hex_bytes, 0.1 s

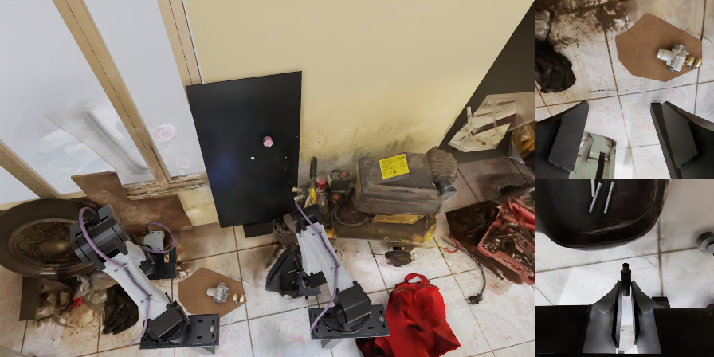R 121 1336 324, -4 98 19, 100 4 -1, 10. L -397 1120 345, 0 91 41, 100 -1 4, 87. Camera 1443, -2 84 54, 100 2 0

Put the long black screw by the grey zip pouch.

7E07A07F880C8097DFFFF800800800800800800000
